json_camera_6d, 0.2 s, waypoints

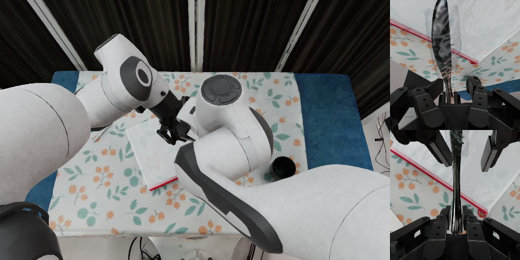R 47 55 739, 1 38 92, 54 -78 32, 18. L -15 6 758, 54 60 58, 54 -79 31, 42. Camera 873, 0 -38 -93
{"right": {"position": [0.047, 0.055, 0.739], "rotation": [-0.845, -0.493, 0.210, 0.535, -0.783, 0.317], "gripper": 0.018}, "left": {"position": [-0.015, 0.006, 0.758], "rotation": [-0.643, -0.148, 0.751, 0.538, -0.785, 0.306], "gripper": 0.042}}

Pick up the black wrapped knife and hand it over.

{"right": {"position": [0.046, 0.059, 0.742], "rotation": [-0.845, -0.490, 0.214, 0.535, -0.782, 0.320], "gripper": 0.000}, "left": {"position": [-0.013, 0.020, 0.761], "rotation": [-0.645, -0.151, 0.749, 0.534, -0.790, 0.300], "gripper": 0.042}}
